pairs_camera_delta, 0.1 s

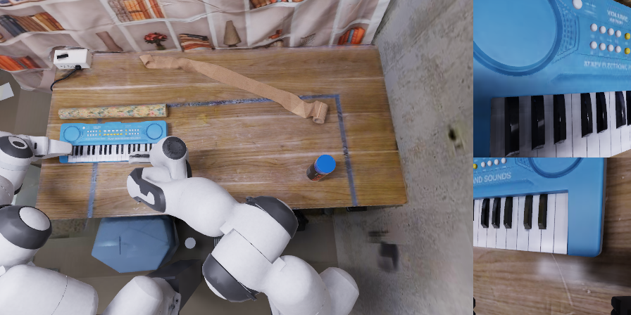R -299 14 1074, -43 14 89, 90 2 44, 78. L -656 -17 1120, 50 11 86, 87 -11 -49, 0. Camera 1152, 1 -27 -96

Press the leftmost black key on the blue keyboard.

R: position x=+23 y=+12 z=-29 rotation rx=-1.3 ry=+3.5 rz=+0.0 grip=+1 | L: position x=-3 y=-2 z=+17 rotation rx=+0.9 ry=-0.6 rz=+0.1 grip=+2
